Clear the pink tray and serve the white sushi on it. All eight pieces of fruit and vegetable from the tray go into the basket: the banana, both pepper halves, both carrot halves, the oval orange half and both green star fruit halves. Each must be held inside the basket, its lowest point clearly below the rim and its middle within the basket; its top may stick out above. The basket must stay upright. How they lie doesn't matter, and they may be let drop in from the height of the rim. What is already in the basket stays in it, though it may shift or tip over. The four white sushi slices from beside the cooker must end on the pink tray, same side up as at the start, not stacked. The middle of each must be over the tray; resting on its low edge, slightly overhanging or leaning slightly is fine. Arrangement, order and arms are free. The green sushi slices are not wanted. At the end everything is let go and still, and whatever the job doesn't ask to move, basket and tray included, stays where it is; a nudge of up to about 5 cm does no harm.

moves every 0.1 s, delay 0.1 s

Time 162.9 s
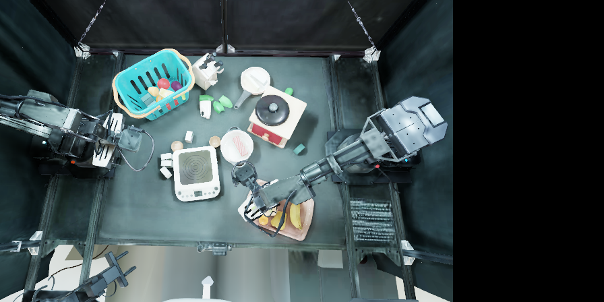C574 R528711267501600500420501440062 L428683304525597496517500599063

R501510499
R500509500
R501509500
R501509500
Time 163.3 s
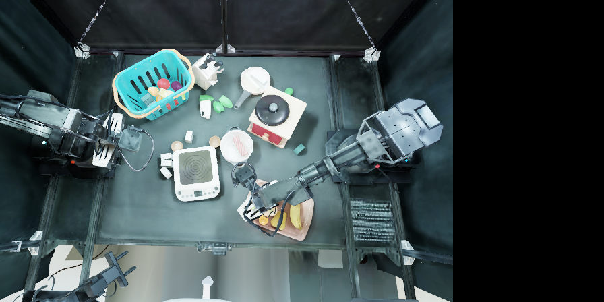C574 R528714267501600500420501440062 L428683304525597496517500599063

R501505500
R501503500
hold
hold
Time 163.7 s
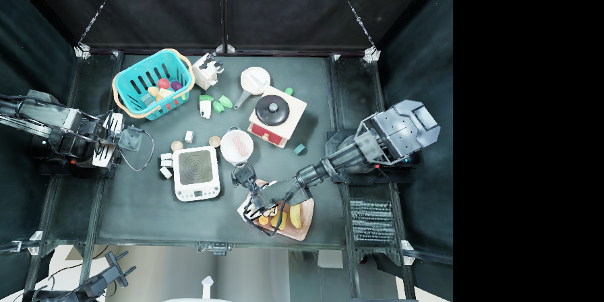C574 R528716267501600500420501440062 L428683304525597496517500599063

R501500500500501500460
R501500501501501500460
R501500500500500500460
R501500500500500500462
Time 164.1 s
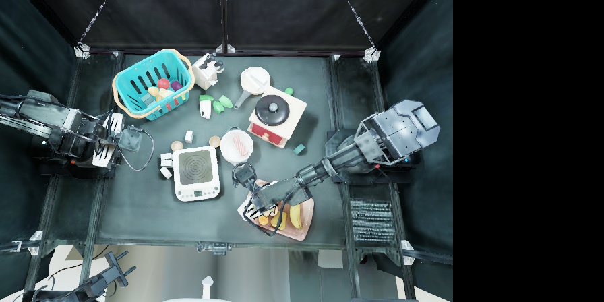C574 R528716267501600500419501441039 L428683304525597496517500599063

R501500500500500500463
R500499500500500500463
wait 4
R501487500
R500475499
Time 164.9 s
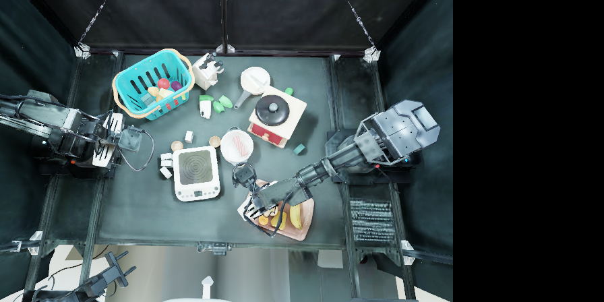C574 R528716267502600500419502441038 L428683304525597496517500599063

R491461507501499503490
R479451515501498507490
R468451528503496509490
R459453539505496511490
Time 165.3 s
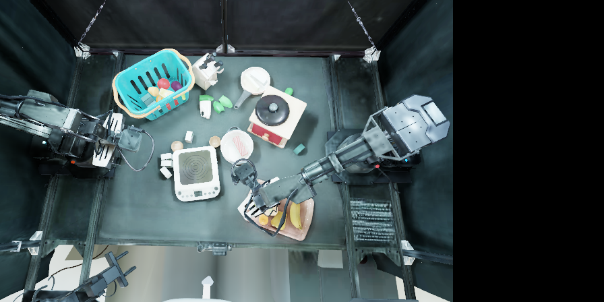C574 R527706270501600503421503439038 L428683304525597496517500599063

R459462541505497510490
R463468536504497510490
R466471532504497510490
R475477522503498508490
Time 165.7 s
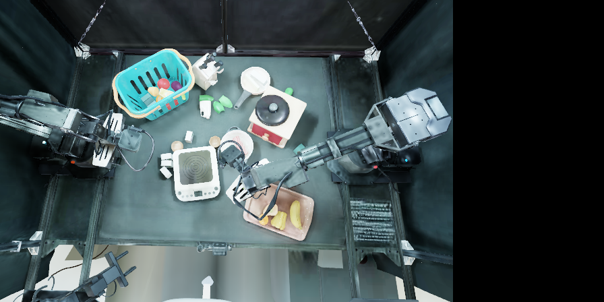C574 R516697283493599509424500435038 L428683304525597496517500599063

R475478522503498508490
R472477525503496509490
R468476532504496510490
R475481525503498508490
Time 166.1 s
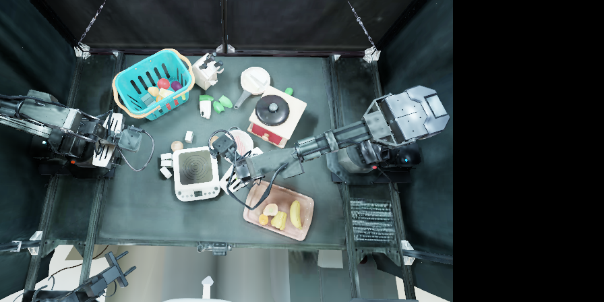C574 R508692290486598512428498431038 L428683304525597496517500599063

R474482525504498509490
R471482527505497509490
R466480532505496510490
R474485526504498508490
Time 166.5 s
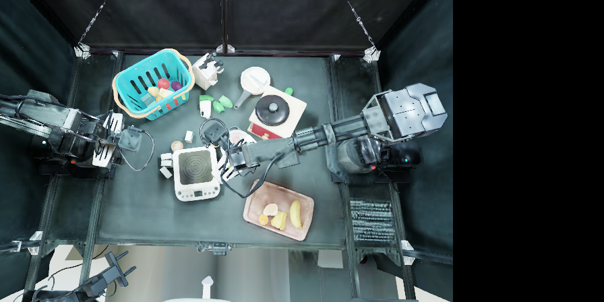C574 R501687298477596516431496428038 L428683304525597496517500599063

R475486526504498508490
R471485527505496509490
R467483533506495510490
R475487527504498508490
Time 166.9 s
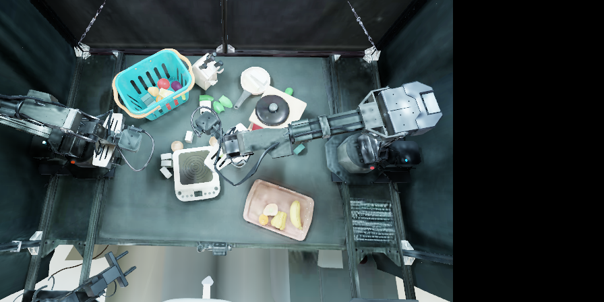C574 R493684306469593519435494424038 L428683304525597496517500599063

R474486527504498508490
R471485528505496509490
R467483534506495510490
R475486527504498508490
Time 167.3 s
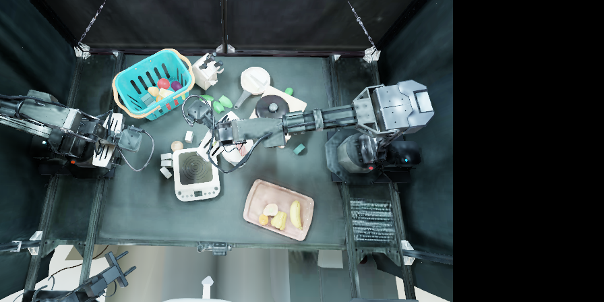C574 R486681315462590522440494420038 L428683304525597496517500599063

R474485528504498509490
R471485529506496510490
R467483535507496511490
R476485528505498508490
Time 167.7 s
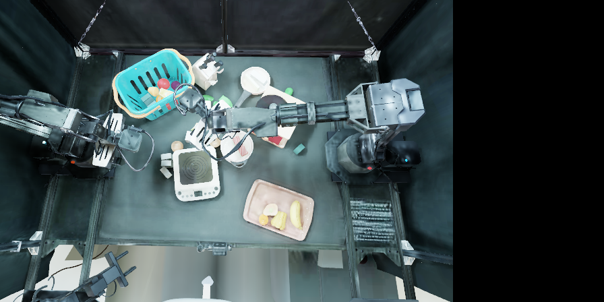C574 R478679323453585525444494417038 L428683304525597496517500599063

R475486528504497508490
R471486530505496509490
R467484535505496511490
R476485528504498509490
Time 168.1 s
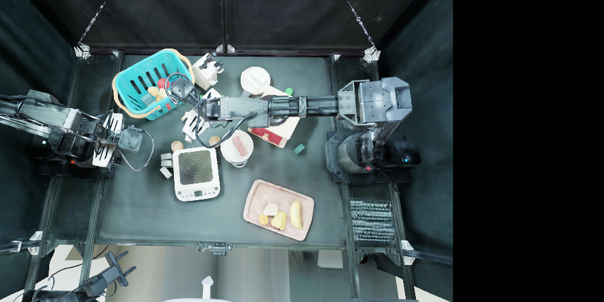C574 R470677332446580527449495414038 L428683304525597496517500599063

R476486528504498509490
R472486530505497510490
R467485535505496511490
R476485529504498509490
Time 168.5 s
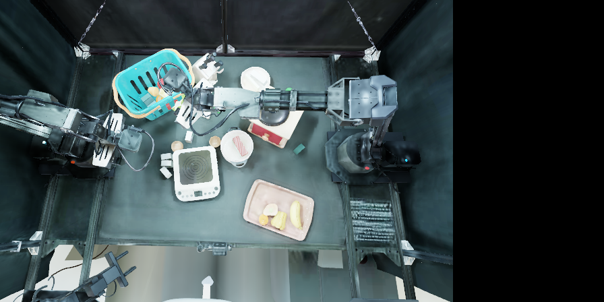C574 R462676340439574528454495411038 L428683304525597496517500599063

R477486530504498509490
R473488530504497509490
R468488535505496510490
R478488530503499508490
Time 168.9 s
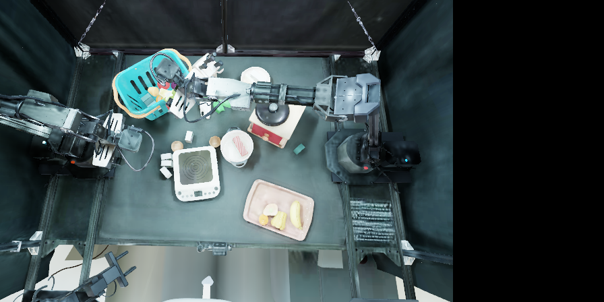C574 R454677348433569528459497409038 L428683304525597496517500599063

R478489529503499509490
R473490530504498510490
R469493535505497510490
R478489529503499509490
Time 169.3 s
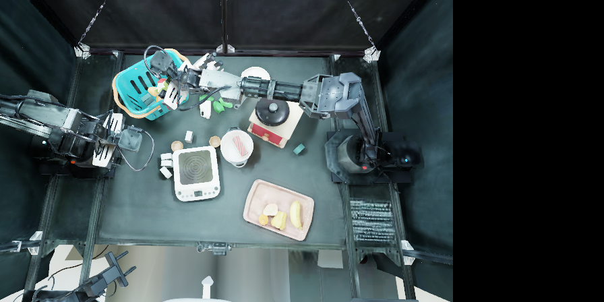C574 R446679357428564528462498407038 L428683304525597496517500599063

R481491528502499508490
R480493525503499508490
R480495526503499508490
R483493524503500508490
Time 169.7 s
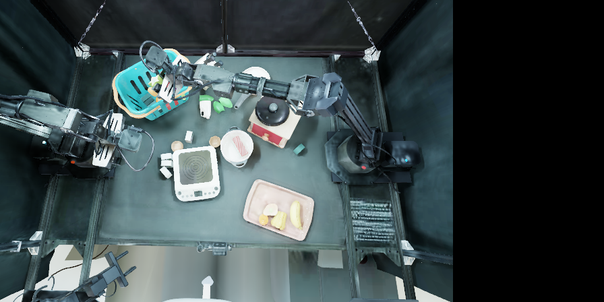C574 R440682364424560527465499406038 L428683304525597496517500599063

R489487518502500507490
R491487515502500506490
R492489514501500506490
R492489513502500506490
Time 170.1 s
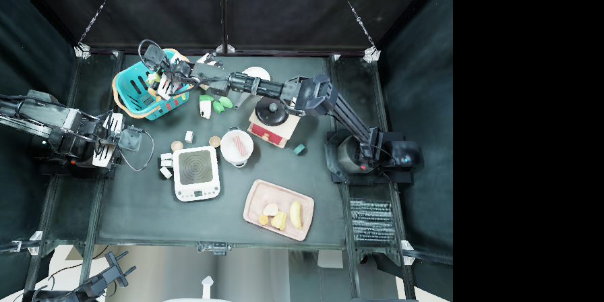C574 R436686368423557527467500406038 L428683304525597496517500599063

R493487514502501506490
R493487514502501506490
R493486514501501505490
R494485514501501506490
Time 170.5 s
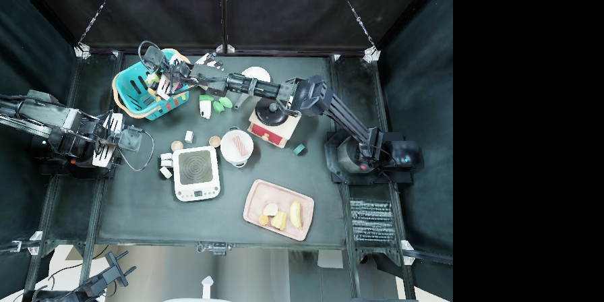C574 R434688370421556527467500405038 L428683304525597496517500599063

R495485513501501505490
R497483512501501505522
R497482510501501505522
R498480508501501505519
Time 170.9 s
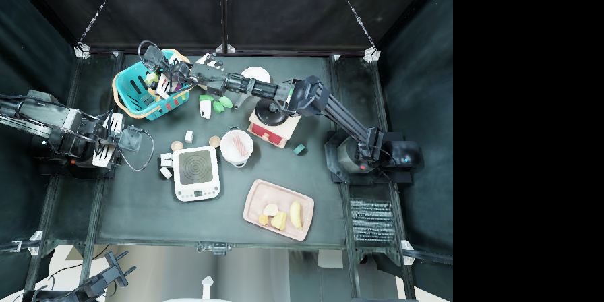C574 R433689371421555527468500405047 L428683304525597496517500599063

R498481508502501504500
R498481508502501504500
R498481508501501504500
R499484506501501504500
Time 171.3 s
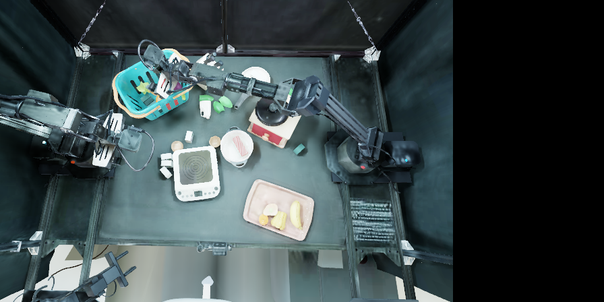C574 R433688372420554527468500405058 L428683304525597496517500599063

R500488505
R500491502
R500493499
R500493499
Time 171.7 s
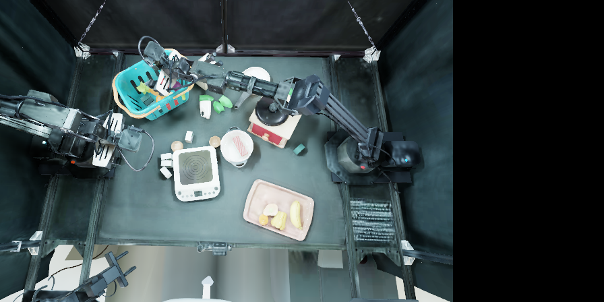C574 R433686374419552528467500406058 L428683304525597496517500599063

R500494499
R500494498
R500494499
R500495498
hold
R500501498
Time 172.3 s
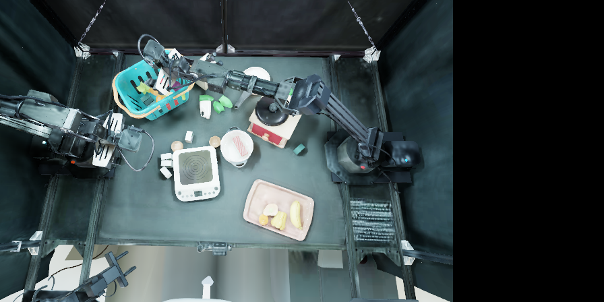C574 R433685374419551528467500406058 L428683304525597496517500599063

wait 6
R510491491501497498500
R520479482502494496500
R527476475503492495500
R530482473503492495500
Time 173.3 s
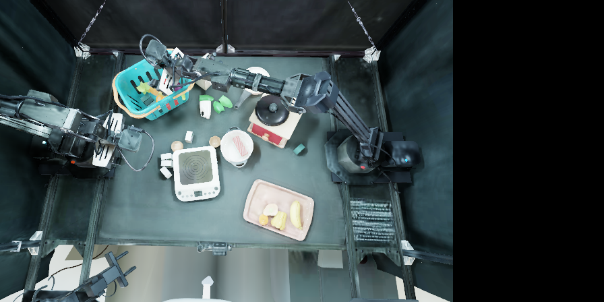C574 R438681371420554526470502404059 L428683304525597496517500599063

R530492470502491494500
R521498477501493495500
R522500478502493495500
R527504475502492493500
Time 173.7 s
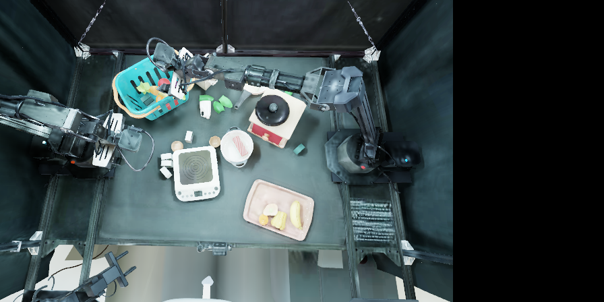C574 R447675362420557521480507402059 L428683304525597496517500599063

R531503472503491493500
R523504477502493494500
R523508476502492494500
R527510475502490492500
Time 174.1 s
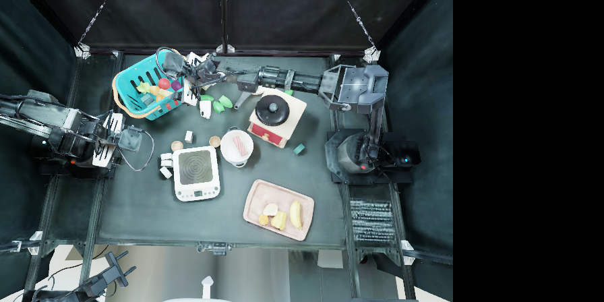C574 R456674354422561516490512401059 L428683304525597496517500599063

R531511471502489491500
R523509477501492493500
R523511477502492493500
R527514475503490491500
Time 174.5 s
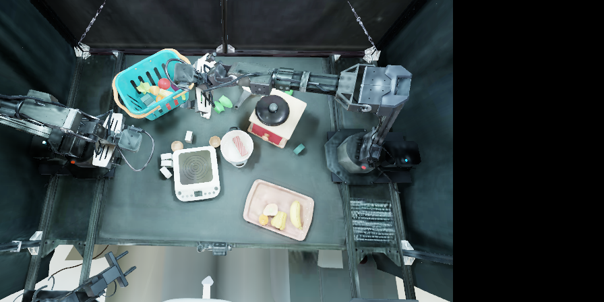C574 R466674346426566510502516401059 L428683304525597496517500599063

R532515471503488490500
R523514478501491492500
R523515478502491492500
R526517476503490490500
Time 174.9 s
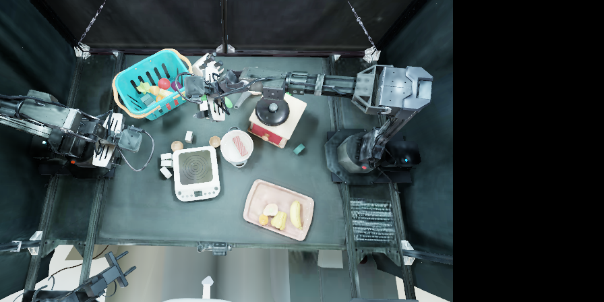C574 R475674338430571504515520403059 L428683304525597496517500599063

R531518471503488489500
R532518468504487489500
R533520470504487488500
R532520471504487488500
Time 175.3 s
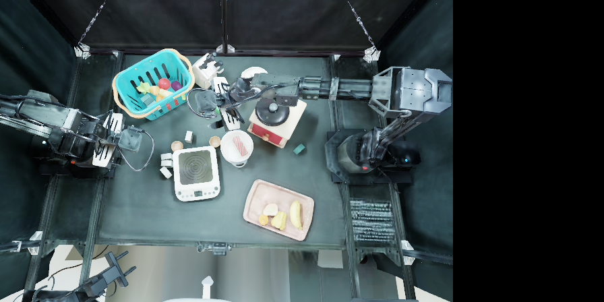C574 R485676329436577499529523407059 L428683304525597496517500599063

R532521472504487488500
R532521471504487488500
R532521471503487488500
R533521472504487487500
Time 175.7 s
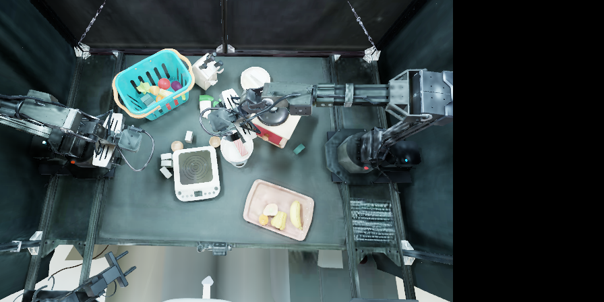C574 R496678319445583495545525414059 L428683304525597496517500599063

R534522472504487487500
R533522472504487487500
R533522472504487487495
R534523472504486487495
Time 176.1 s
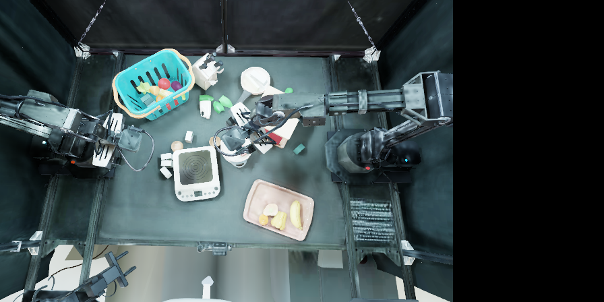C574 R507680310455589493560524423058 L428683304525597496517500599063

R534522471504486487500
R535522471504487487500
R535522471505488487500
R535522472505487487500
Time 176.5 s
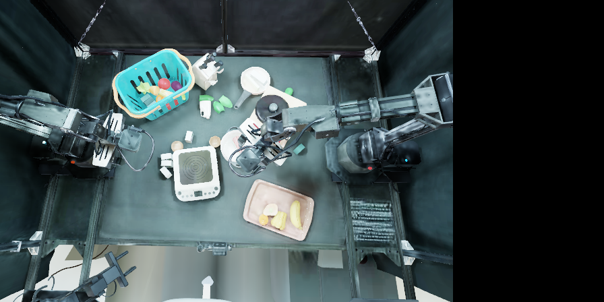C574 R519683300465593491573521435054 L428683304525597496517500599063

R526520480503491489500
R526520481503492489500
R529521479504491489500
R534522473505489488500
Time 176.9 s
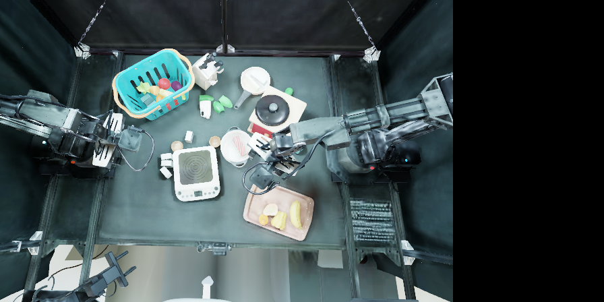C574 R528685293473596492582518445054 L428683304525597496517500599063

R527520478504491489500
R528521480504492489500
R530521479504492489500
R535522474505491488500
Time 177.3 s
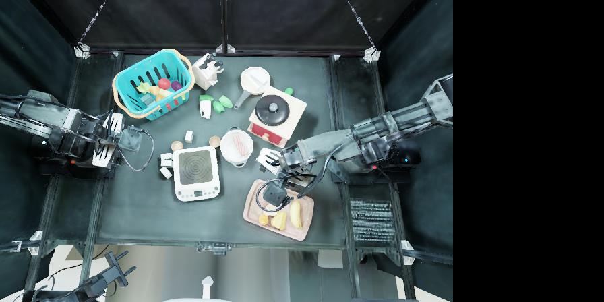C574 R537688285481598493588514455054 L428683304525597496517500599063

R528520479504492489500
R528521481505492490500
R529522481505493490500
R532522478505492490500
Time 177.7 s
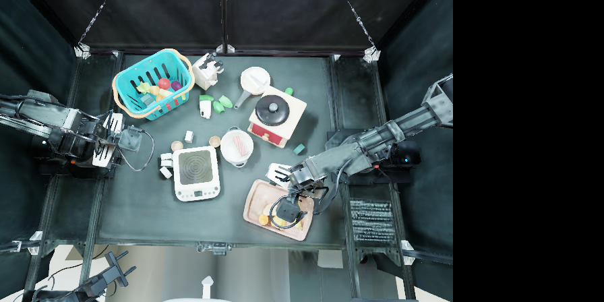C574 R546691277488599495593509464054 L428683304525597496517500599063

R529521481504493490500
R524520486504495491500
R519519490504497492500
R517518492505497492500
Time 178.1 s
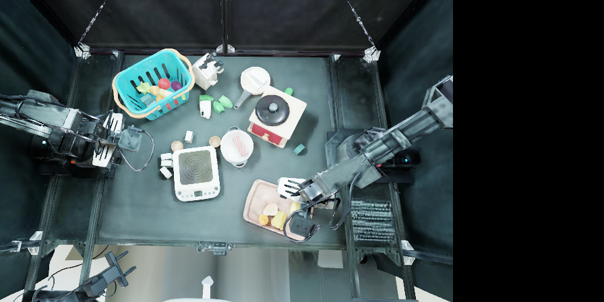C574 R554693270493600496595506471054 L428683304525597496517500599063

R516519493505497492500
R514519495505497493500
R512518496504498493500
R512518497504499493500
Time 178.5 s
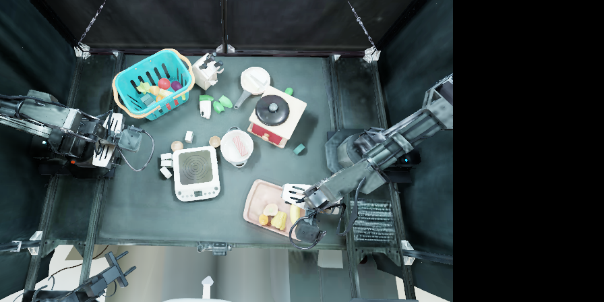C574 R558694267495600497596504473054 L428683304525597496517500599063

R511518497504498493500
R512518497504498493500
R510518499504499493500
R508517500504499494500
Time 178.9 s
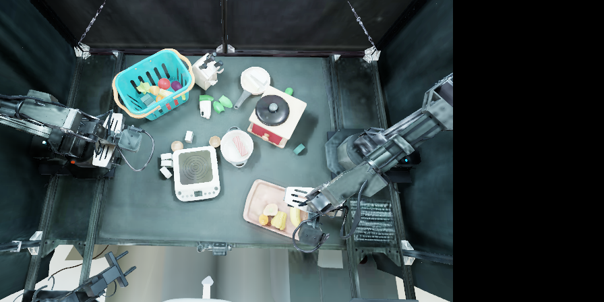C574 R560695266496600497597504475054 L428683304525597496517500599063

R506515501504500494500
R506515501504500494500
R505515502504500494500
R505515502504500494500
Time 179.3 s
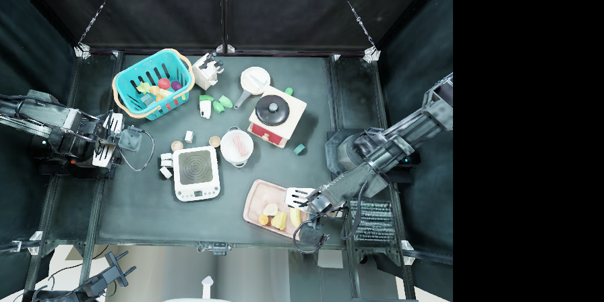C574 R560696265497600498597503475054 L428683304525597496517500599063

R504511502503499496500
R503506501502499497500
R502503500
hold
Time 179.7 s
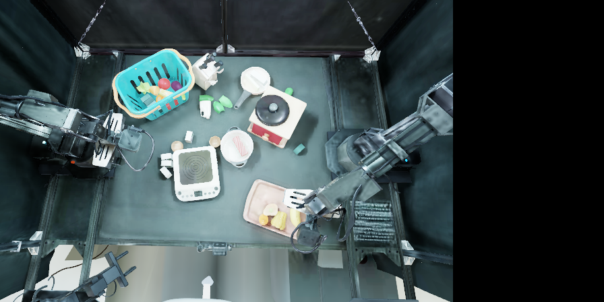C574 R561699266501600501597499475054 L428683304525597496517500599063

hold
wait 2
R497506490
R494513480
R494521482
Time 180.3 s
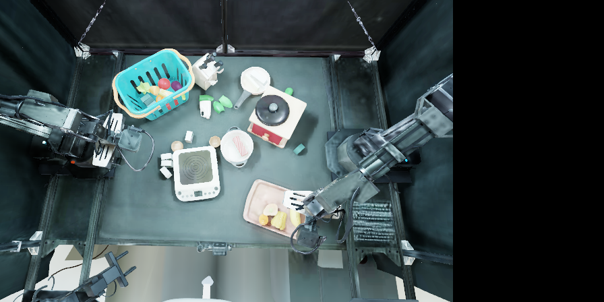C574 R561701264502600502597498476054 L428683304525597496517500599063

R496524490
R497521497
R500519501
R501518502
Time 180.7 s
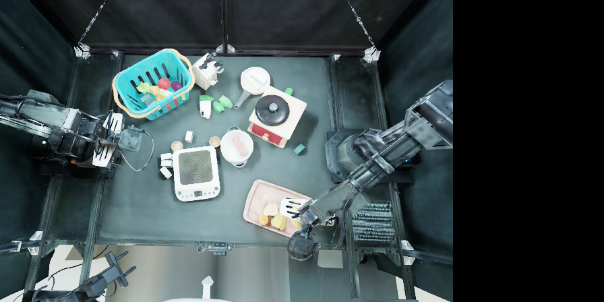C574 R560708260501600501597499477054 L428683304525597496517500599063

R501516502
R501512501
R501511502
R501510502
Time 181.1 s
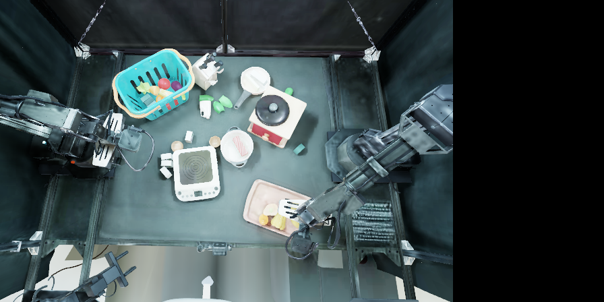C574 R560713260501600501597499477054 L428683304525597496517500599063

R501509502
R501509503
R501509503
R501506503
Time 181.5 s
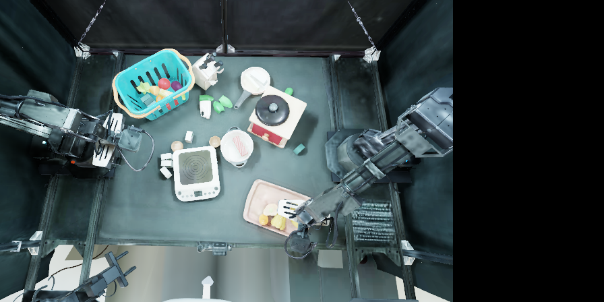C574 R560716260501600501597499477054 L428683304525597496517500599063

R501503502
R501501502
R501501502
R501501503500502500460
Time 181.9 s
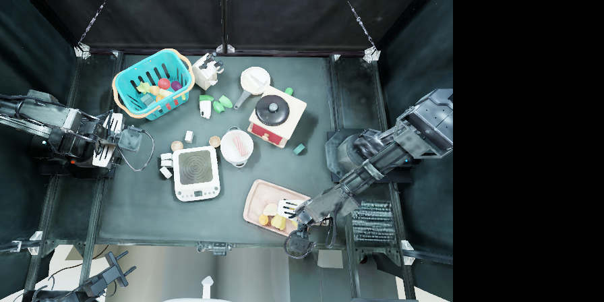C574 R560717260501600501597499477054 L428683304525597496517500599063

R501501503500502500460
R501500501500501501460
R500500501500501501472
R500500501500500500473
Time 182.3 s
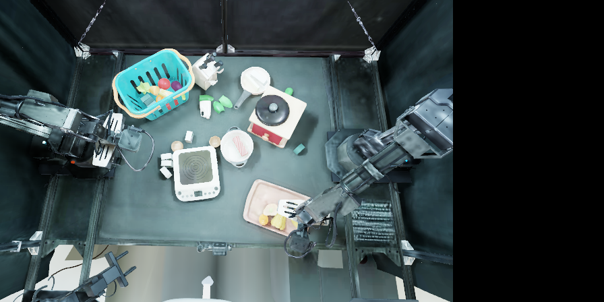C574 R560717261501600501597499476028 L428683304525597496517500599063

R500500502500500500473
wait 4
R500487501
R501474501
R491458506499502502490
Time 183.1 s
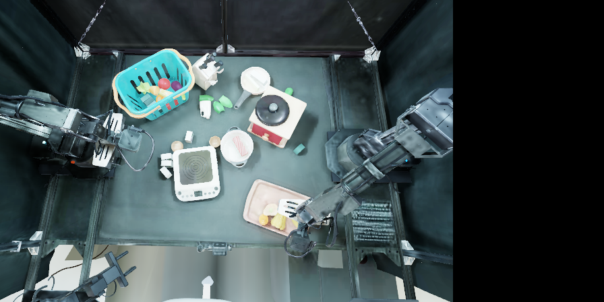C574 R561716261502600502597498476027 L428683304525597496517500599063

R480450510497504505490
R471455517496507507490
R468465521496507507490
R467471523496508507490
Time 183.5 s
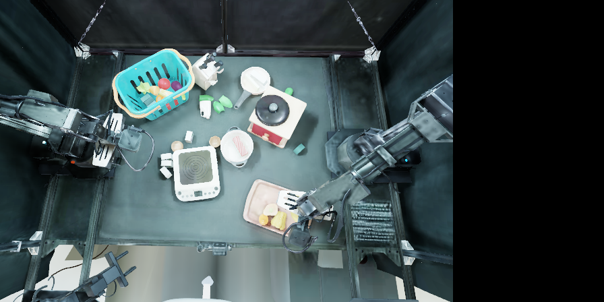C574 R556703266499600500595501470027 L428683304525597496517500599063

R474478516497506506490
R474480517497506506490
R471479519496507507490
R465476524496508508490
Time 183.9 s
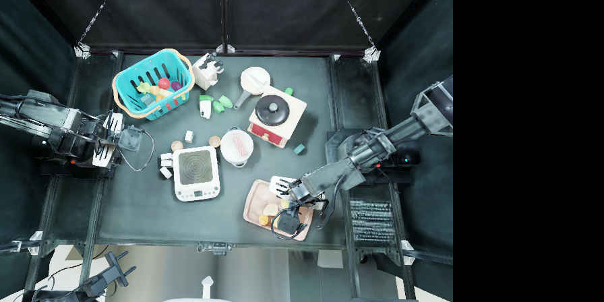C574 R548697273494600498593505463027 L428683304525597496517500599063

R472481518496507507490
R472482518496507507490
R470481520496508508490
R464479525495510510490
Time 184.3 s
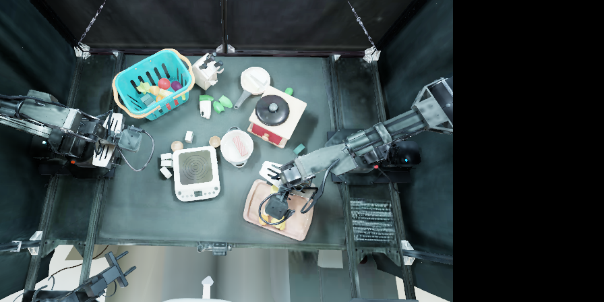C574 R539693280488599495589509455027 L428683304525597496517500599063

R471482520496508508490
R471481519496508508490
R468481520496509509490
R464481525496510510490
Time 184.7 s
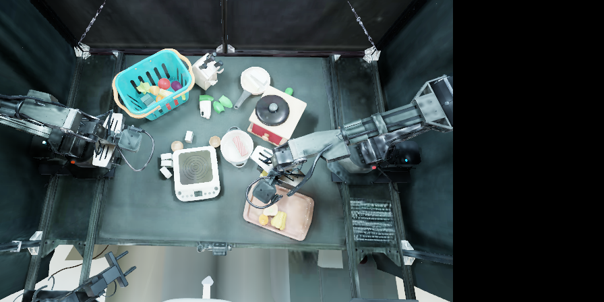C574 R530689288480598493583513445027 L428683304525597496517500599063

R471486520496508508490
R471487521496508507490
R468486522496510508490
R464484527496512509490
